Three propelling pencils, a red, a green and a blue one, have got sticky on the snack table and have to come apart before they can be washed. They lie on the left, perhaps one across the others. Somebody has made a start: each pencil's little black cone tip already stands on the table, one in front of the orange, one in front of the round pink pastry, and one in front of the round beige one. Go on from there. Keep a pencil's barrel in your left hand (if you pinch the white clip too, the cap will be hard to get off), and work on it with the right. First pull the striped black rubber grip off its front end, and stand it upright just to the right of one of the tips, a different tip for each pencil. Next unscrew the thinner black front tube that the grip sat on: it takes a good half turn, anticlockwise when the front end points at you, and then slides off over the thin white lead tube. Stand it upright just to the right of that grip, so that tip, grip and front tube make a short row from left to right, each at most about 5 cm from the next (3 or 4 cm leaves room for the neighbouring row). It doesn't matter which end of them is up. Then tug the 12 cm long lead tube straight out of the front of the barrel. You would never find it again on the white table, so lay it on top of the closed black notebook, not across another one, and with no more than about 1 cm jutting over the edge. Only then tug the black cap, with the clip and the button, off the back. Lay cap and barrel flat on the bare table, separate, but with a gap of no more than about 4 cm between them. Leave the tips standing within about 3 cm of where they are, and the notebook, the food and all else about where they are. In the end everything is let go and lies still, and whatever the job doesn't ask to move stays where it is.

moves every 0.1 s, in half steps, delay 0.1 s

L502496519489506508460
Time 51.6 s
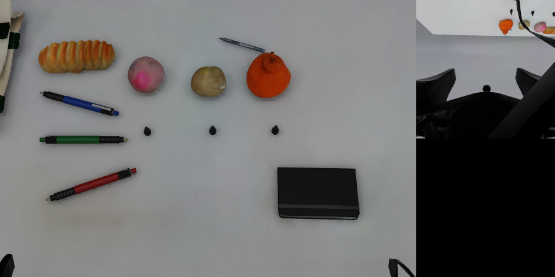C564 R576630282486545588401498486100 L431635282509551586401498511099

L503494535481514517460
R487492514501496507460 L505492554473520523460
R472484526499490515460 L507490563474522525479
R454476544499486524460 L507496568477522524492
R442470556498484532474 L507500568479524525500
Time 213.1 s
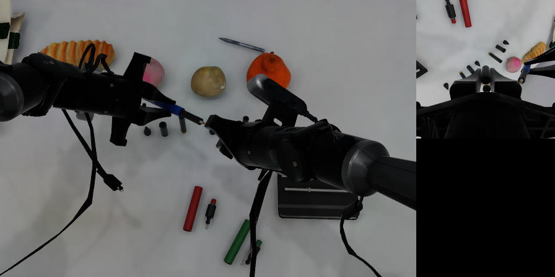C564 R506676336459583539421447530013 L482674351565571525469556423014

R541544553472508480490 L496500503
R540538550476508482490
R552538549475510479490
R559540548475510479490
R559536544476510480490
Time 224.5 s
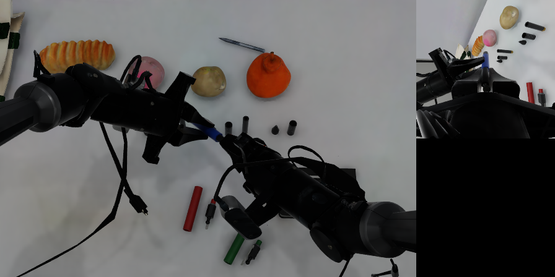C564 R506668330442543569545588483010 L498674340569571514457555429014

R536472453 L496502509
R534468452 L486504515
R533470456 L478510527506494505490
R528472460 L469514536509492509490
R521480470 L473516533507492508490
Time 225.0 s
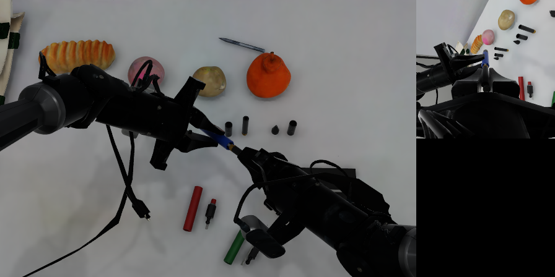C564 R512663323443544569548587485010 L500672338571570511456555429014

R516486477 L497508507
R513488477 L512504490
R510488478 L511502486
R510488480 L511500487
R509488482 L508500488
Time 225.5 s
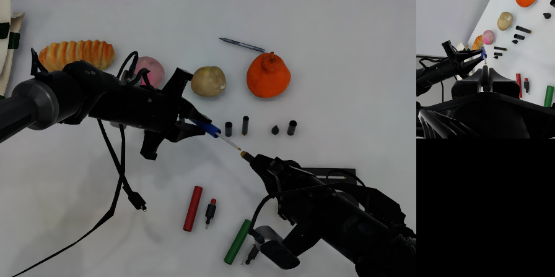C564 R516661319443544570548587485010 L497674342568572516457556429014

R511488483 L504500491
R507490486 L503500495
R503492488
R501494494
R500496496
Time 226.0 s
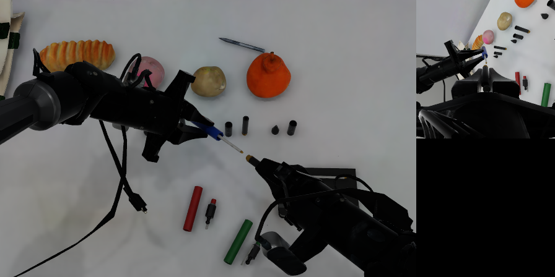C564 R518659317443544570548587485010 L498674341568572514457556429014

R500496496
R498496495
R498496495
R499494497
R500494500
R499496502
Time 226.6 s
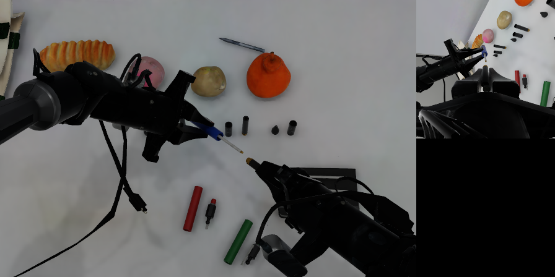C564 R518659316443544569547587484010 L498674341568572514457556429014

hold
hold
hold
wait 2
R513494491496502498490
R527486480494504499490
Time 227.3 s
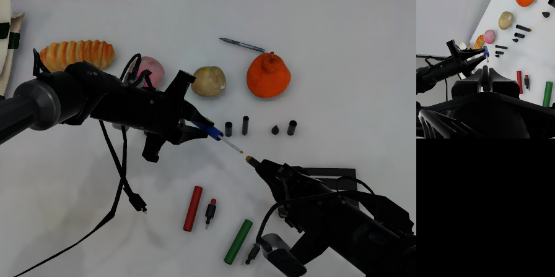C564 R518658316442542570546588485010 L498674341568572514457555429014

R526498506482512500490
R519516538472520502490
R515526565464528505490
R514528576463532507490
R521532577463532507490
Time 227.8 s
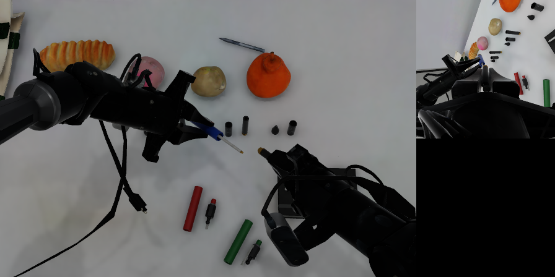C564 R522659321450551570539585466010 L498674341568572514457555429014

R526534575463532507490
R531536573463532507490
R532536571464532505490
R536538568464532505490
R537538565463534507490
